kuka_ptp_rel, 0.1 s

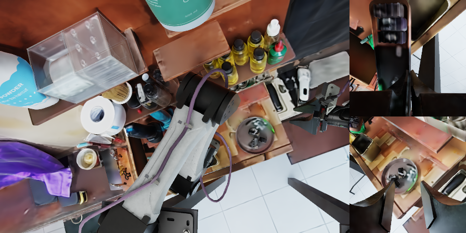R joints -7 197 83 47 -75 -46, 282 -106 176, 22 95 -24, 90 -29 -32, 41. L joints -28 189 38 67 -11 3, 94 219 184, 19 12 -98, -48 -85 -20, 3. Camera 147 20 1070, 14 28 -95, 4 -96 -27

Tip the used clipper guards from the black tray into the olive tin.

R: GRIP(40.3)
L: PTP_REL {A1 1.35, A2 -0.09, A3 0.48, A4 -3.09, A5 0.88, A6 2.50}
L: GRIP(0.0)
